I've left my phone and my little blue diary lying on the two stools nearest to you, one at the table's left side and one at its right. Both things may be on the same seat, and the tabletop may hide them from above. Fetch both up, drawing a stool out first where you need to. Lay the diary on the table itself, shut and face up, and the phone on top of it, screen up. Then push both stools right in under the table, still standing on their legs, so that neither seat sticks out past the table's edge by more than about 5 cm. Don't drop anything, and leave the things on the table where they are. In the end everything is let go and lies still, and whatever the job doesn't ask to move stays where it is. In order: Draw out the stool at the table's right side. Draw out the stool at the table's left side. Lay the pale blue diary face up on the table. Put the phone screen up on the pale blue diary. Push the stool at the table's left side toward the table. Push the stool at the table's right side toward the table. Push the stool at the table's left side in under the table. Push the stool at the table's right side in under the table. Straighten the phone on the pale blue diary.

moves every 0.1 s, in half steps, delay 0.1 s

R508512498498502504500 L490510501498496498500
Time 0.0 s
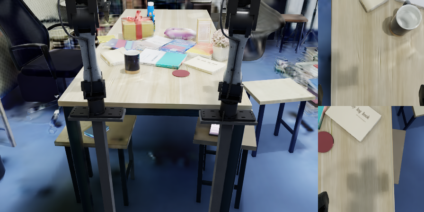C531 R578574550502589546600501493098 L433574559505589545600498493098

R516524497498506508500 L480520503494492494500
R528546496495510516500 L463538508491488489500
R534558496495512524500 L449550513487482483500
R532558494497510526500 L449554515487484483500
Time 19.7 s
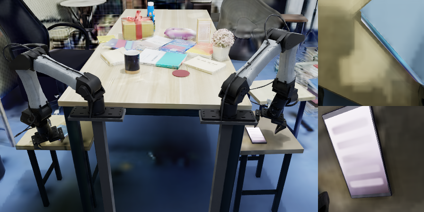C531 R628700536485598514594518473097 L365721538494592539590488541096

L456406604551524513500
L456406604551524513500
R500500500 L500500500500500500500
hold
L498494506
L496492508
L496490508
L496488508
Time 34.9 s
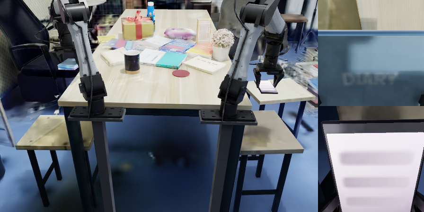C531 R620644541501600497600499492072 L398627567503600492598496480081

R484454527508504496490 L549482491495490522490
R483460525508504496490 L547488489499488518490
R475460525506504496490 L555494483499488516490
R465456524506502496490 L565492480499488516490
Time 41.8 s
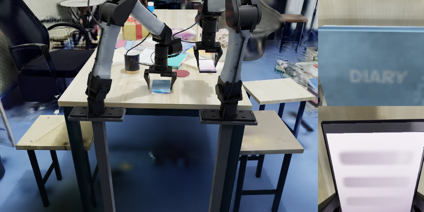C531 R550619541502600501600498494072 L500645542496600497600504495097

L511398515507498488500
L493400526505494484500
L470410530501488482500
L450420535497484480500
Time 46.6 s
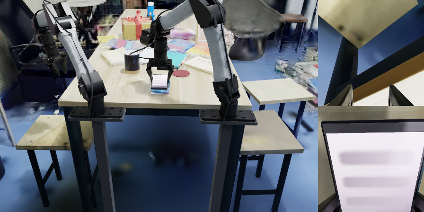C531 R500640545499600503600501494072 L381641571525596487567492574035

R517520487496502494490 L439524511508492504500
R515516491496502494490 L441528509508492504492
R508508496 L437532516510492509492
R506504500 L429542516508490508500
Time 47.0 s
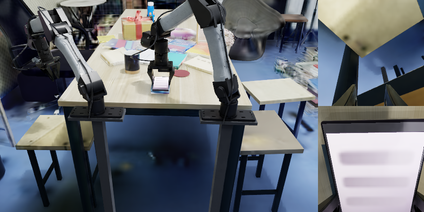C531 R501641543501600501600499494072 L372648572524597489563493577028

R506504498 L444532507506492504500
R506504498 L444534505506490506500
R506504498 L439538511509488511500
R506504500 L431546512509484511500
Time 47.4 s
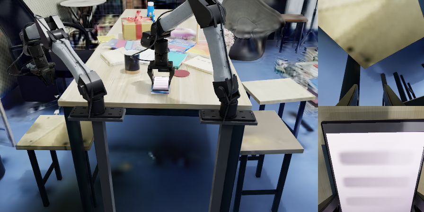C531 R501641543501600501600499493072 L364656573521597491560494580026

R504504500 L448536503506486506500
R504504500 L448538501506486508500
R504504500 L442540505509484511500
R504504500 L434548504509482513500
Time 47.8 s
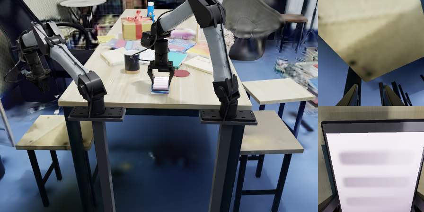C531 R501641543501600501600499493072 L356665573517598494555495583026

R504504500 L448538497508486508500
R504504500 L448540491506484508500
R504504500 L444542495507484510500
R504504500 L436552492509480513500
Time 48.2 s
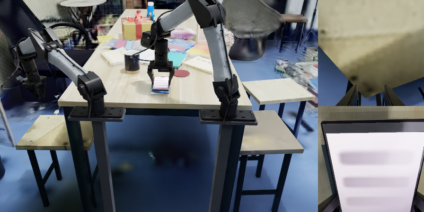C531 R501641543501600501600499493072 L348674573512599497549496587026

R504504500 L451538489508484508500
R504504500 L451536481507484510500
R504504500 L445536479509482513500
R504504500 L444550469507480512500
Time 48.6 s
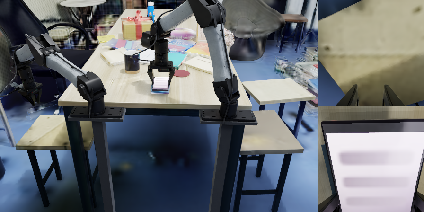C531 R501641543501600501600499493072 L340683572505600502542496591026

R504504500 L464542466502484504500
R504504500 L466550458502484504500
R504502500 L460550458504484508500
R504502500 L453554451505480510500
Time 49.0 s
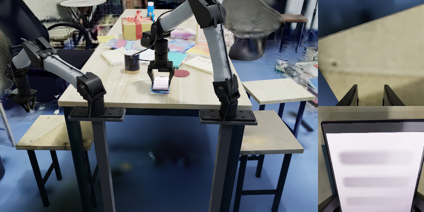C531 R501642543501600501600499493072 L332690568497600506535496594026

R502504500 L469542454504484504500
L469546450502484504500
R504502500 L465546452504484508500
R504502500 L457552446505482510500
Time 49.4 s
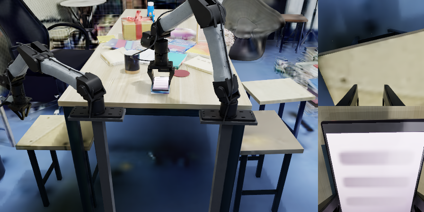C531 R501642543501600501600499493072 L325697562490599508527495596026

R504502500 L473542450504486504500
R502502500 L475542453502486504500
L472538464504488508500
L472538470504490508500
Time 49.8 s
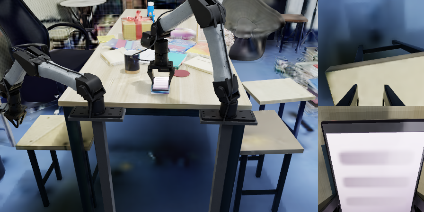C531 R501642543501600501600499493072 L319704555483598509519494598026

R502502500 L480536469504490504500
R502504500 L482530471502492504500
R502504500 L477518479504492506500
R504502500 L477508485504494506500
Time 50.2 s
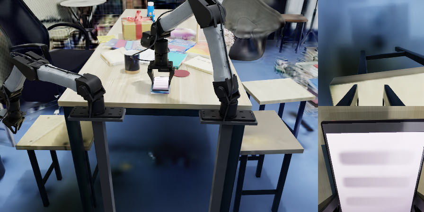C531 R501642543501600501600499493072 L317711551480598509515494599026

R504502500 L479506487504496504500
R504502500 L479508487504496504500
L475506489504496506500
L470502490506494508500
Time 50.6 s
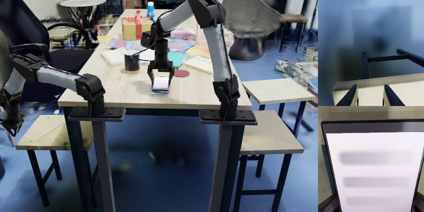C531 R501642543501600501600499493072 L316714549478597508513495599026

R502502500 L470494494506496508500
R502504500 L476492497506496506500
L480490497
R504502500 L482492497
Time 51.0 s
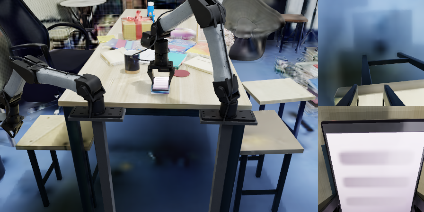C531 R501642543501600501600499493072 L314715549476597509512494599026

R504502500 L484492497
R504502500 L484492497
L486492497
L488492501
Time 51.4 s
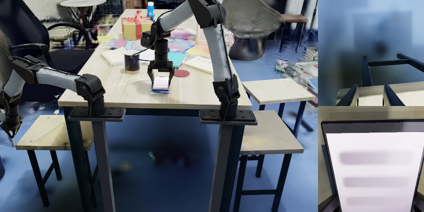C531 R501642543501600501600499493072 L313714548475597509511494599026

R502504500 L494494506
L496494506
R504502500 L500498504
R504502500
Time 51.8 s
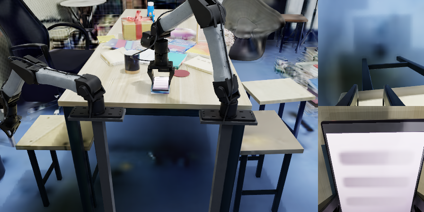C531 R501642543501600501600499493072 L312713548474596509511493599026

R504502500
R502502500
R502502500500500498519 L504510502502504498500
R502500500500500498519 L504520504504506496500
R500498502502500500513 L508546506510510493500
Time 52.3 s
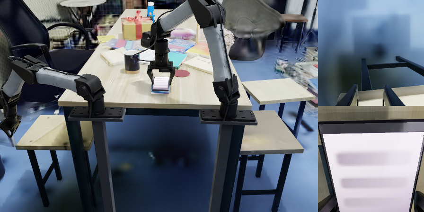C531 R502642543502600501600498493082 L311714549474596511511492599026

R492500500 L514570505515516491500
R492484500 L526586501515518487500
R492468500 L534588502517520485500
R504442502500500506500 L540564506513518487500
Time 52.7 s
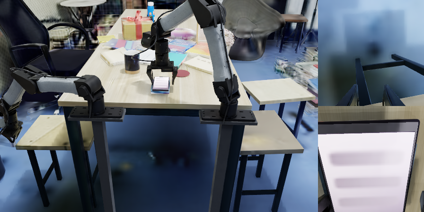C531 R503641543504600501600496493089 L313725549479596518515485598026

R516418509500498508500 L540540508509514488500
R511404517503498514500 L550534507503512486500
R522404533507496522500 L556540503501510486500
R534410538507496526500 L560544499499508484500
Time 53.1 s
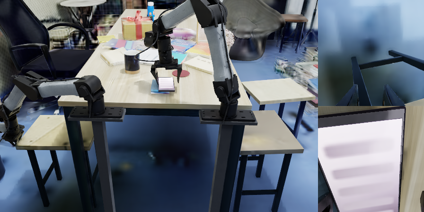C531 R510638541510599494599489492089 L314728550481595523519480596026

R548422535505494526500 L566548494499506482500
R529434524503490526500 L567548492497506480500
R531444516503490524500 L575550486495504474500
R541450512501492524500 L581548481494500470500
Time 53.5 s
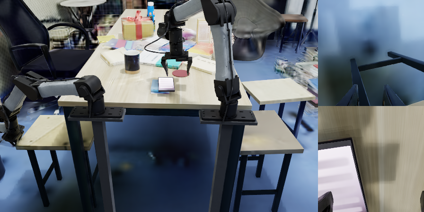C531 R521631546507600494599492490089 L313728550481595524520479596026

R557450513503496524500 L585552477494498468500
R537452512505494522500 L583552479496498470500
R535454510507494522492 L590552473494494466500
R543456510505494522492 L598552469492492461500
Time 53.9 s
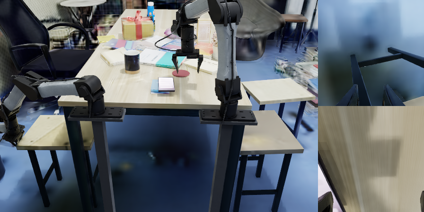C531 R532629549505600492599494488087 L315728549484596524519479596026

R559456511505498522495 L604550464490488457500
R539456510509496521500 L596548469492490461500
R538458508511496521495 L598544469492490460500
R544460506511496521495 L602542470494490458500
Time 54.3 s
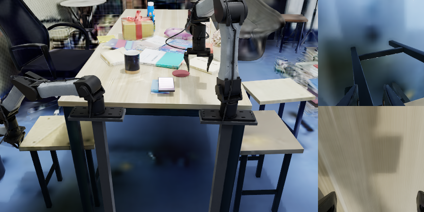C531 R544628550503599490599496484080 L319729545492598521511480597026

R560460509511500519500 L606540470496490456500
R540460508511498517500 L596540475496492462500
R540462506513496517495 L600538476496492462500
R548464505515498517495 L606536472496490460500
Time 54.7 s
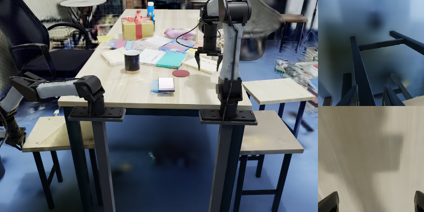C531 R555628550501599489598497480076 L324729542502598520503480598026

R564464504515500515500 L614534468498488456500
R542464506515498515500 L606530474498490460500
R540466504517496513494 L601520482496492466500
R550466501517498513494 L593510487496494470500
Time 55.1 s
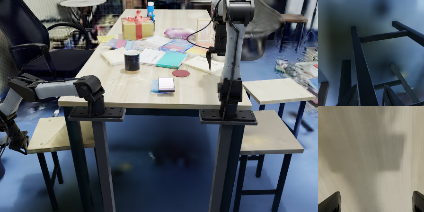C531 R567627549499599489597499476071 L332732536513597519493482598026

R564468500519500511500 L591504489496492472500
R546466507519498511500 L574500494497494478500
R544470502520496509494 L560498497499496482500
R552472501520496507494 L552494501499498486500
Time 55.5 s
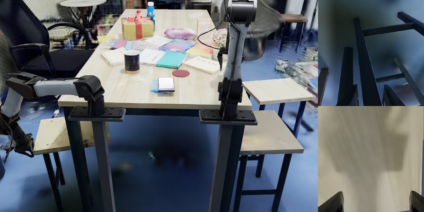C531 R578628547497599489596500472066 L340734533520596517486485598026

R566476496520500507500 L546492503499498488500
R548474505522498505500 L544490502501498488500
R548478503522496503494 L538492504501500488500
R554484499520496503494 L534492506501502488500
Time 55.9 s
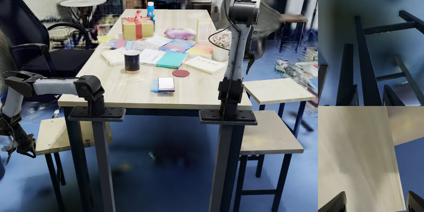C531 R589629543495599490595501468060 L343734532521596517484486598026

R567486492520498501500 L532492508501502490500
R550484499518494501500 L532492508501504490500
R548492497516492501493 L524486505501502490500
R556500493516492499493 L514482507500502494500
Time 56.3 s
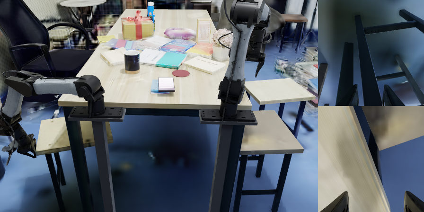C531 R599630540495600493594502465055 L344733532522596517483487598026

R569510486514494499500 L500480508
R551504491512492501500 L494480508
R546510493512490501495 L472466506502502504500
R550516493514490499495 L450452505501502510500
